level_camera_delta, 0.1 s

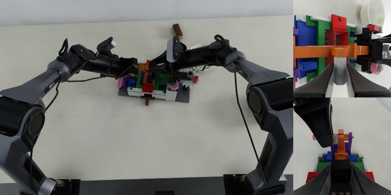R 15 674 413, -87 49 11, 13 0 99, 26. L -64 687 397, 65 73 22, 76 -65 -9, 15. Camera 830, -2 92 40, 100 2 0

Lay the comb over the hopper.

R496502501501500499474 L500500500500500500485
